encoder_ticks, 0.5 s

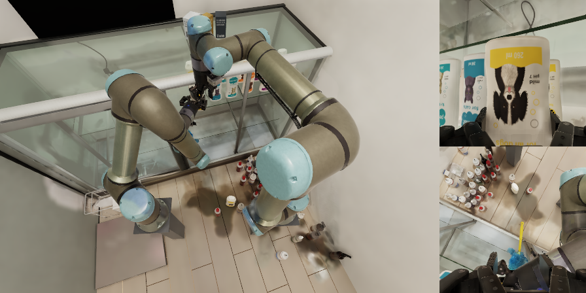R joints 115 -86 85 -89 -90 -15, 419 30 1023, 0 0 -100, -64 77 0, 55. L joints 44 -58 134 -243 -61 -6, 585 79 886, 94 -27 -19, 28 96 0, 70. Camera -197 1 1631, 52 -3 -86, -5 -100 1
3351,1065,3013,1035,1019,1879,55,2550,1384,3571,-721,1349,1985,70

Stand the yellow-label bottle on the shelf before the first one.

3351,1065,3013,1035,1019,1879,56,2613,1456,3371,-574,1454,1953,30
